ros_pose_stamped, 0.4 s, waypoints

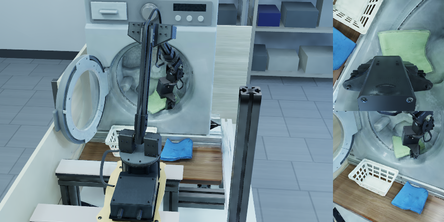R 366 -25 134, 28 21 -93, 79 50 35, 38. Camera -804 -132 741, 88 8 -48, 9 -100 0
pose: {position: {x: 0.3661, y: -0.0248, z: 0.1345}, orientation: {x: 0.473, y: 0.862, z: 0.164, w: 0.074}}
gripper: {position: 0.0382}

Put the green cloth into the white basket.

pose: {position: {x: 0.3681, y: -0.0257, z: 0.1322}, orientation: {x: 0.475, y: 0.861, z: 0.167, w: 0.077}}
gripper: {position: 0.0000}
